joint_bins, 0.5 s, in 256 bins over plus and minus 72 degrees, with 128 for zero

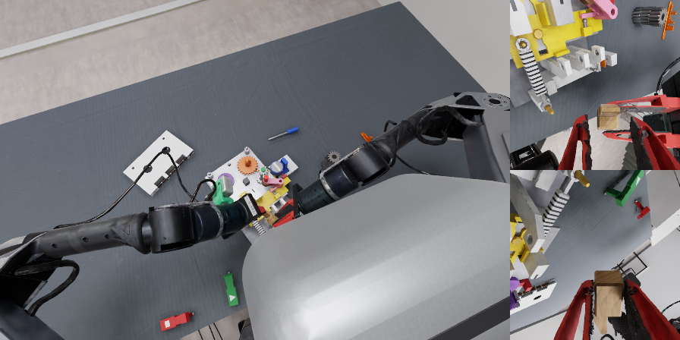R joints 22 135 -33 -30 -44 -122, 250 -16 182, -4 77 -63, -73 41 55, 18. L joints -35 141 -36 21 53 -112, 276 21 213, 2 -65 -76, 5 -76 65, 27. Camera 169 76 773, 34 -15 -93, -40 -91 0

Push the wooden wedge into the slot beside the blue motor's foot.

128 128 128 128 128 128 0 133 132 126 134 130 126 69
